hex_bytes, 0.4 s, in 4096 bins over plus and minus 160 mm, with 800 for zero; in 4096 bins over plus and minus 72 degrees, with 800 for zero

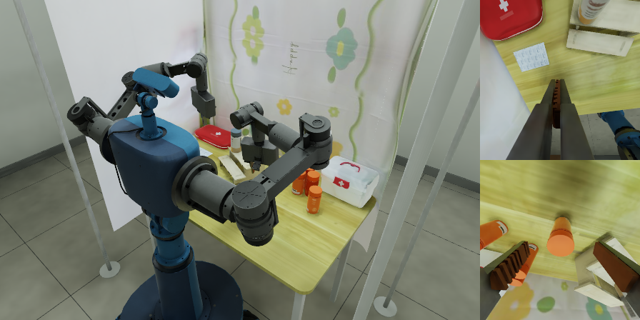R 87 779 1055, 11 99 13, -91 5 41, 68. L -156 693 1309, -1 99 13, 56 11 -82, 0. Camera 940, 0 56 83, 100 0 0

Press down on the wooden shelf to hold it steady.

81185B88684E63D97F0078B9BD5BC87B6906885FFF
